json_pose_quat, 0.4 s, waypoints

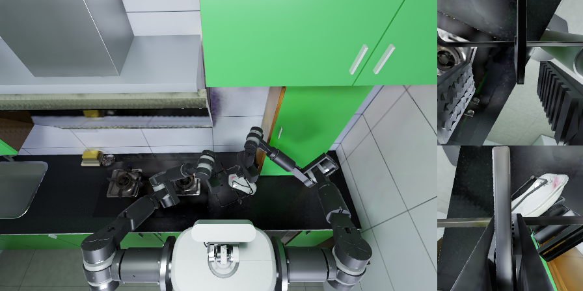R 435 -122 343, 0 0 -100, 91 42 0, 5. L 363 55 387, 0 1 -100, -91 -42 0, 45. Camera -94 2 1419, 56 1 -83, 0 -100 -2
{"right": {"position": [0.435, -0.122, 0.343], "rotation": [0.001, 0.539, 0.842, 0.001], "gripper": 0.005}, "left": {"position": [0.363, 0.055, 0.387], "rotation": [0.003, -0.841, 0.540, 0.004], "gripper": 0.045}}

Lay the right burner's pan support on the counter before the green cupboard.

{"right": {"gripper": 0.000}, "left": {"position": [0.367, 0.067, 0.404], "rotation": [0.004, -0.842, 0.540, 0.002]}}
